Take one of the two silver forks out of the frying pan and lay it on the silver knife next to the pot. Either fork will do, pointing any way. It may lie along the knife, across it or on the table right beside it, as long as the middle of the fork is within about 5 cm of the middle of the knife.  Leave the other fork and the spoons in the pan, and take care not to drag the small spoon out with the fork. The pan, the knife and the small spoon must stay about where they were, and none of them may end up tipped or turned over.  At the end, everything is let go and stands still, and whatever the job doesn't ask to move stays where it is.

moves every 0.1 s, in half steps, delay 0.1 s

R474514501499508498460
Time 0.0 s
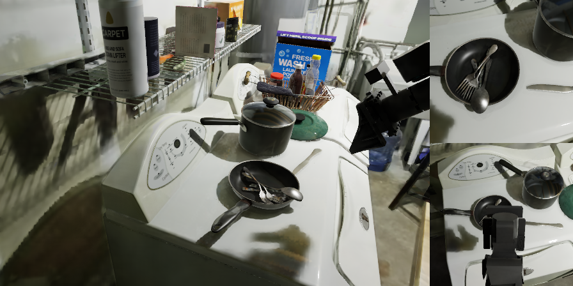C530 R587584399442570542558499582074

R446528501499518498460
R429538503497524497462
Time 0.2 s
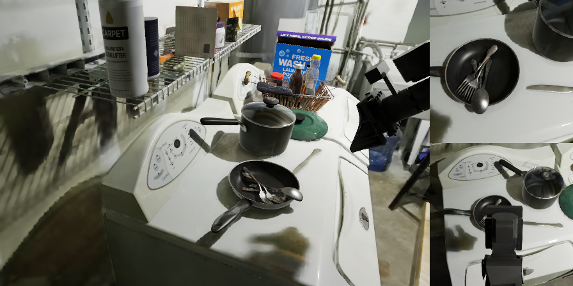C530 R585584399442569543559499581039

R420552508496530495484
R424556515496536495505
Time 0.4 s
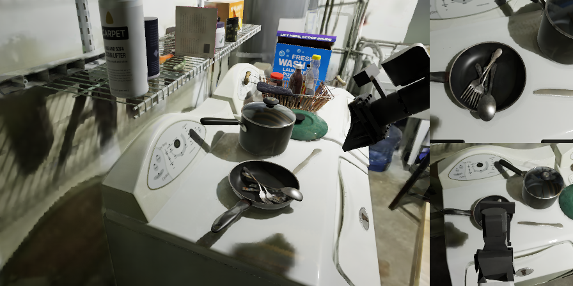C530 R578587398445571544561499579023

R426552518497538497500
R425550517497540497500
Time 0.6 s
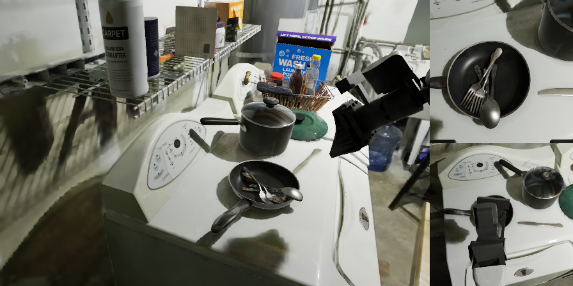C530 R572591398449572547567499574021

R424554515499540498500
R429556513499538496500
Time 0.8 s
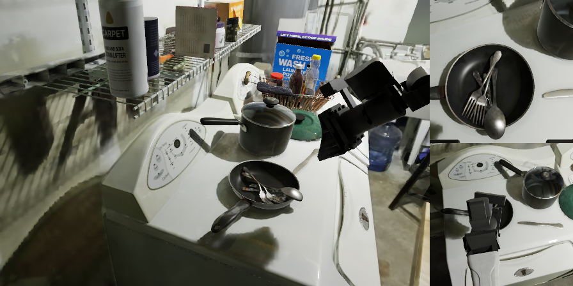C530 R566594399453573550572499569021

R432562510499538496500
R434564509499538496500
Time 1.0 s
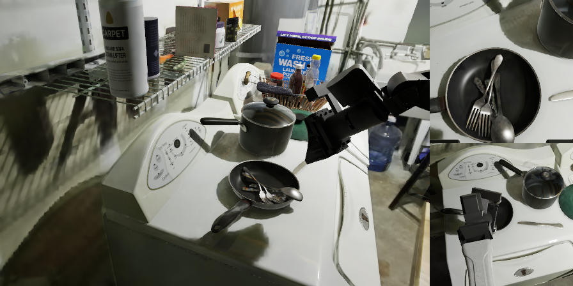C530 R560598399457573553577499564021

R441564508498536494500
R463554506498528494500
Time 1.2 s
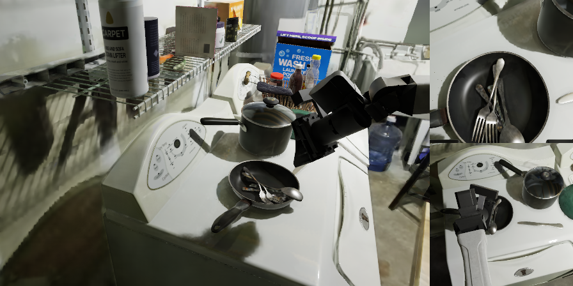C530 R554601400461573556582500558021

R475552505498524491500
R486552502497522490500
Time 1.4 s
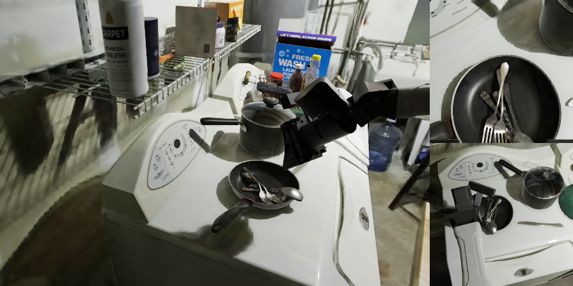C530 R550603400463572558585501553021

R483554499498520488500
R490558495495516485500
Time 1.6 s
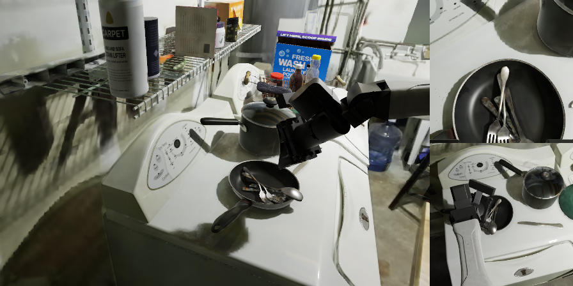C530 R547603401464571560587503550021

R499560493496514483500
R505554493496512483500
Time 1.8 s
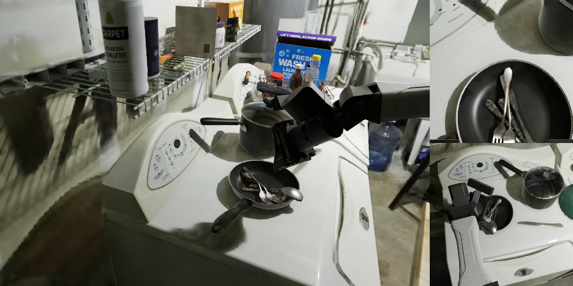C530 R545605401465572561588502547021

R506552495496512483500
R505552493496510483500
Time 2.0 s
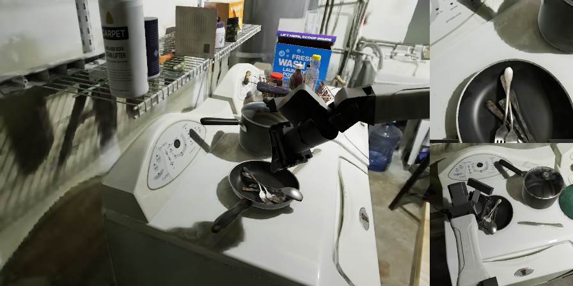C530 R544606401467572561589502545021

R505552493496510483500
R509554492496510483500
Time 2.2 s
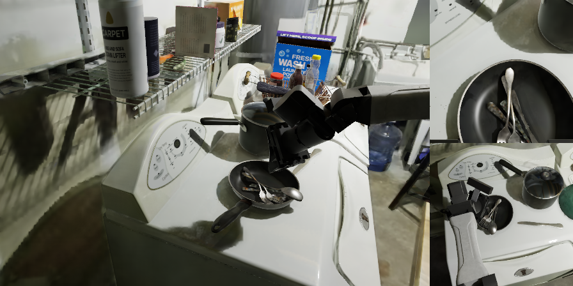C530 R543607401468572561590503544021

R513550491496508483500
R516546491496506483500
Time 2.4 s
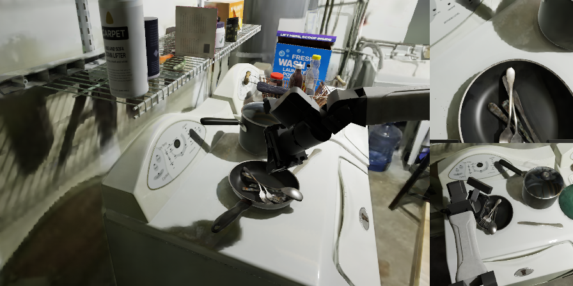C530 R542608401469572562590503543021

R518542493497504484500
R518542493497504484500
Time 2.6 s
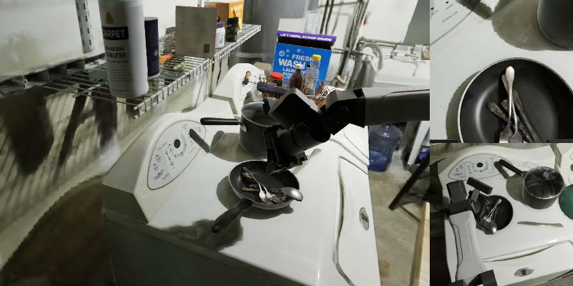C530 R542608401469572562591503542021

R518542493497504484500
R518542493497504484500
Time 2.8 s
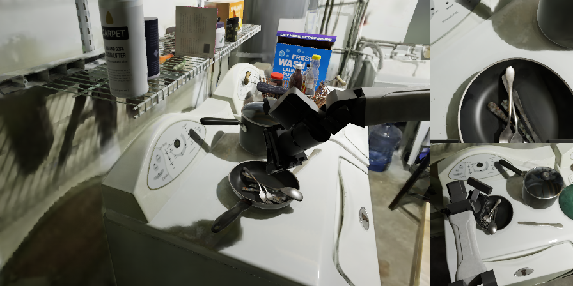C530 R543608401470573562591502542021

R516538491497502484500
R513526494498502488500
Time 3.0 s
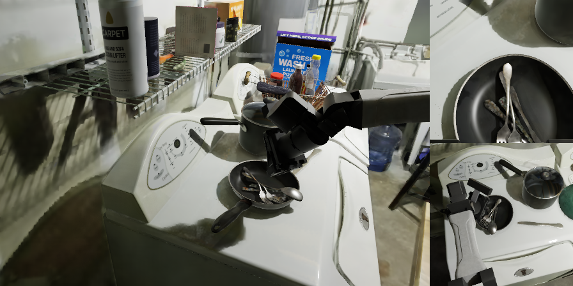C530 R544612400473574561591499541021

R507510496
hold
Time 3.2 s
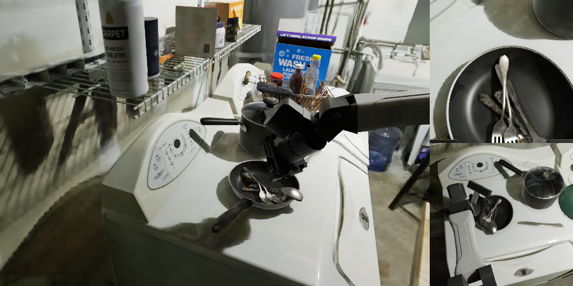C530 R545613400476576561591496541021

R498496501
R497496503
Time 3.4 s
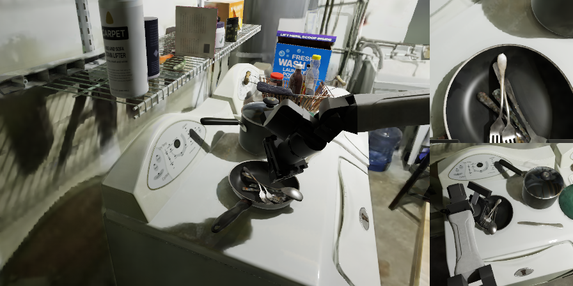C530 R545613400476576561591496540021

R496496501
R496496501
R496496501
R497496500
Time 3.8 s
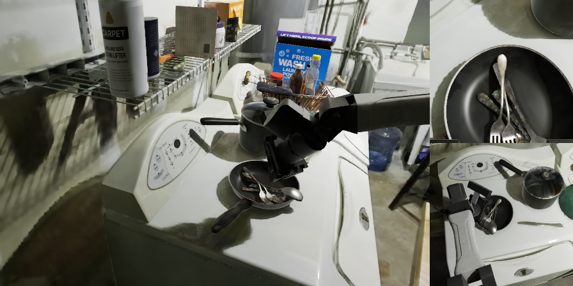C530 R545613400476575561591496540021

hold
hold
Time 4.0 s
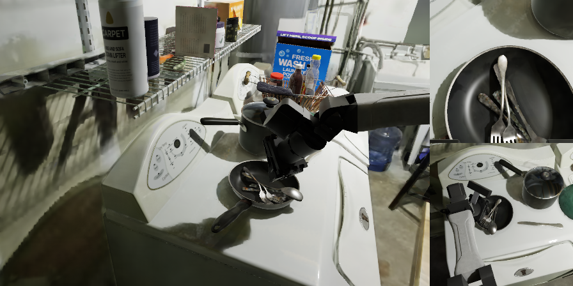C530 R545613400476575561591496540021

hold
R489510528
R479522552
R472532571
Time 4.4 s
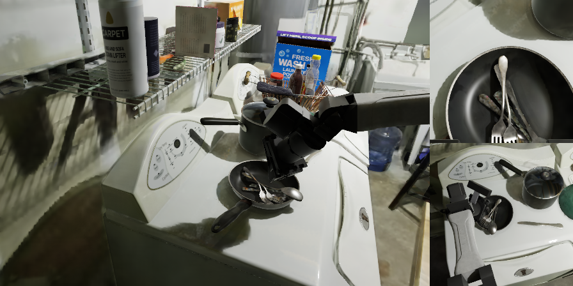C530 R543613401476575562591497540021

R472540587
R471540590
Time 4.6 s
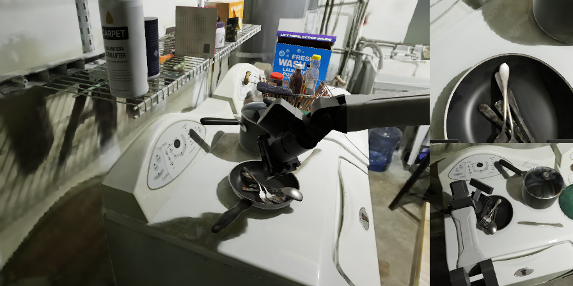C530 R542617407478575562592495538021

R468530577498492504500
R465526561498490504500
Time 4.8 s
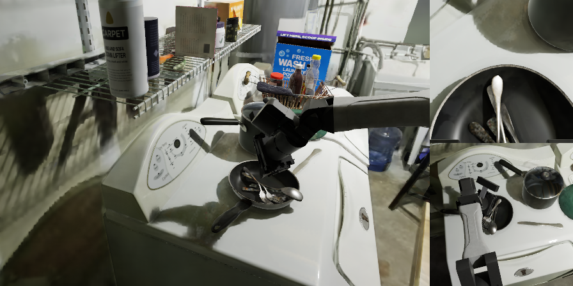C530 R541620414480575563593494537021

R468524548498490504500
R470524542498490504500
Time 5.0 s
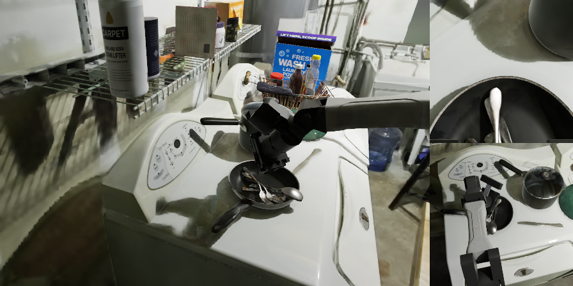C530 R538621418479575563592495538021

R481520530498492504500
R486522527498492504500
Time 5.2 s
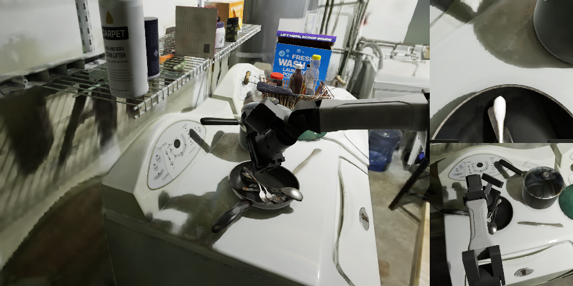C530 R537623420478575563592494538021

R485520526498494504500
R485520526497494505500
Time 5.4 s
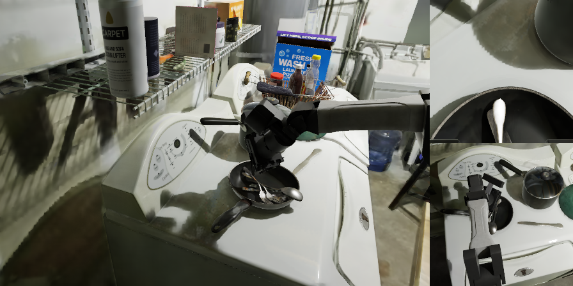C530 R537623421478575563592495539021

R485524526497494503500
R488522523497494503500
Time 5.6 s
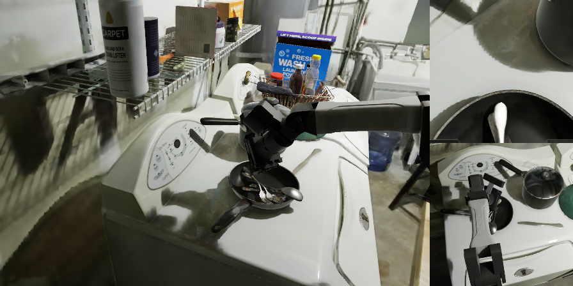C530 R536625422478575562592495539021

R488520523498494504500
R490522522498494504500
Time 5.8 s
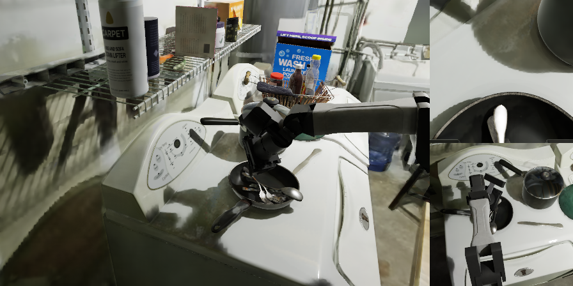C530 R536626422478575562592494539021

R488518520498494504500
R491518518498494504500
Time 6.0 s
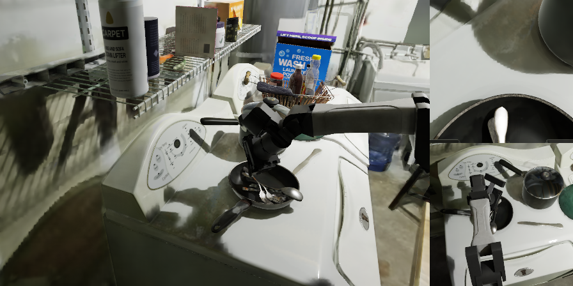C530 R535626423478575563592495539021

R493514516497494503500
R493510514498494504500
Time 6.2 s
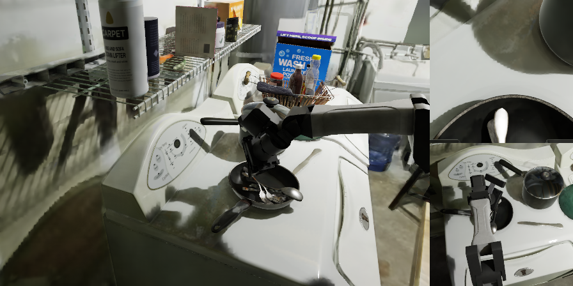C530 R535627423478575562592495539021

R493510514497496503500
R493510514497496503500
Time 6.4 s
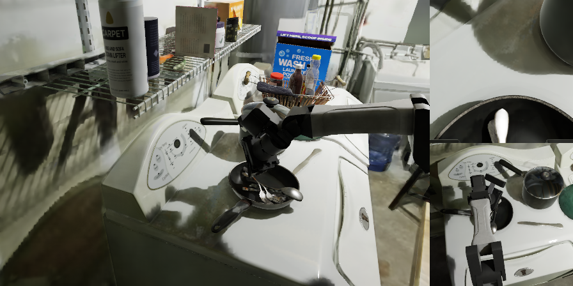C530 R535627424477575562592495540021

R496510511
R498506507
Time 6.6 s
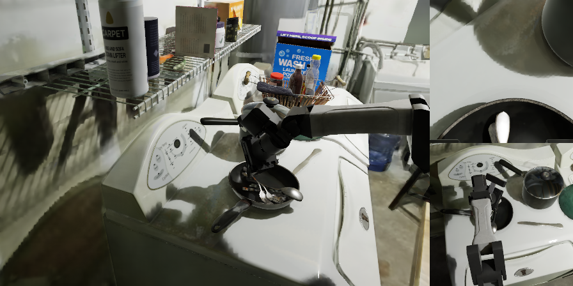C530 R535628425477575561592496540021

hold
R496500498
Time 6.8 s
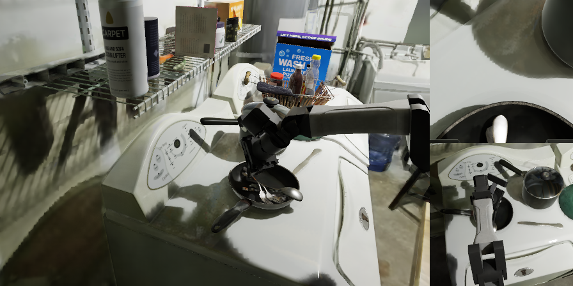C530 R535628425476575561591496541021

hold
hold
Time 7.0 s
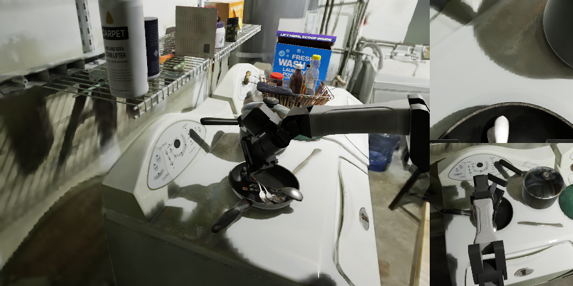C530 R535628425475575561591497541021

hold
R500500497500500500480
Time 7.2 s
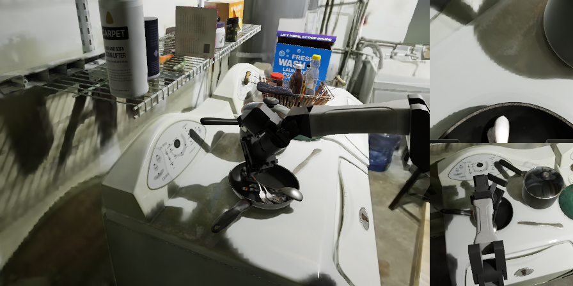C530 R535628425475575561591497541021

R500500497500500500480
R500500497500500500492
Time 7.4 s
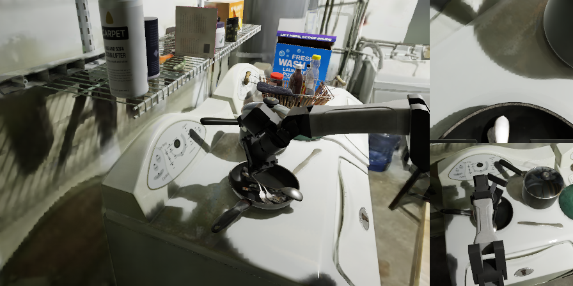C530 R535628425475575561591497541007

R500500497500500500494
R500500497500500500494
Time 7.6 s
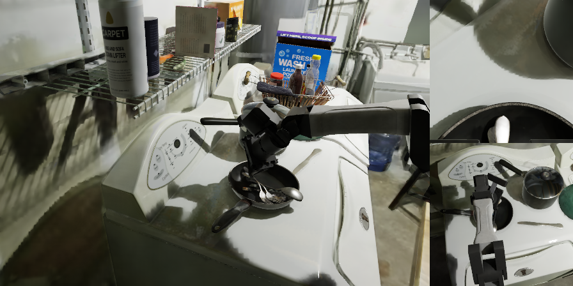C530 R535628425475575561591497541007

R500500497500500500494
R497490497
R493480495
R492462497
R493448495
